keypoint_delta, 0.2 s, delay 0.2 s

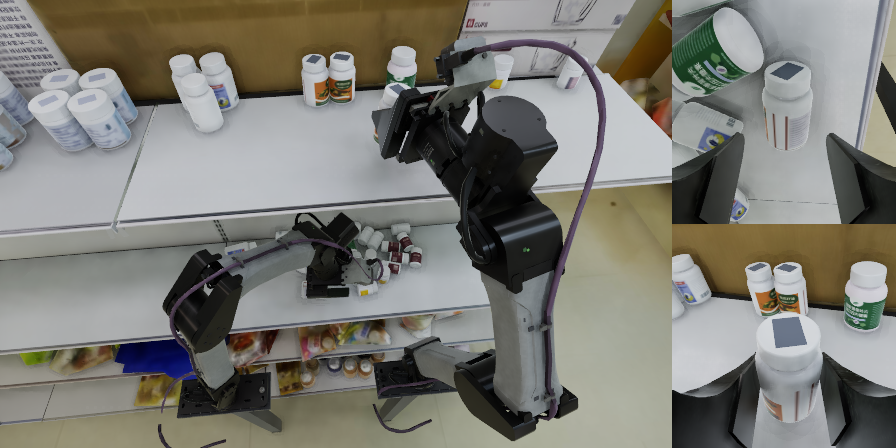R 79 322 420, -41 -9 91, 90 11 42, 46. L -53 833 396, 15 98 10, -4 11 -99, 68. Camera 911, -1 82 57, 100 1 0

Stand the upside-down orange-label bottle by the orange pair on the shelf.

R473497547537475511456463474 L495499499496501492495503501
